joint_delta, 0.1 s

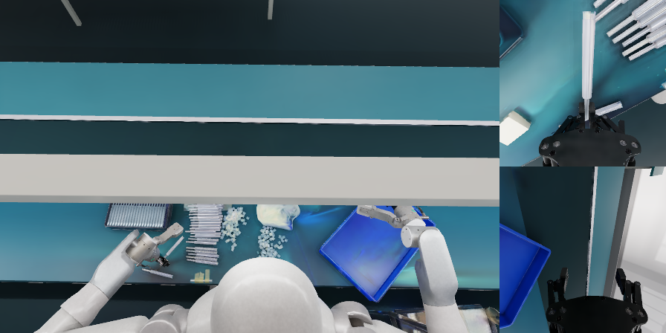R joints -44 66 53 -121 -17 10 50, 439 -464 308, 82 -4 -57, 57 2 82, 69. L joints 72 82 -43 -125 -49 68 -20, 220 380 57, 0 0 -100, -63 -78 0, 5. Camera 67 26 1244, 43 0 -90, 1 -100 0

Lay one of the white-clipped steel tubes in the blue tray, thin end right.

R429642506468455417429500 L500500500500500500500495
